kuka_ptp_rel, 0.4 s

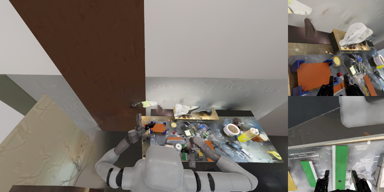R joints 10 79 -34 -127 -32 -41 76, 243 -295 47, 0 0 -100, 12 99 0, 48. L joints -18 36 34 -127 -102 27 45, 436 10 227, 64 -65 -41, -27 -69 67, 21. Camera -63 66 1197, 65 3 -76, 4 -100 -1

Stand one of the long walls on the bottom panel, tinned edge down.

R: PTP_REL {A1 -0.07, A2 -0.65, A3 -0.68, A4 0.60, A5 -1.30, A6 -0.07, A7 -0.52}
R: GRIP(49.5)
L: GRIP(21.6)
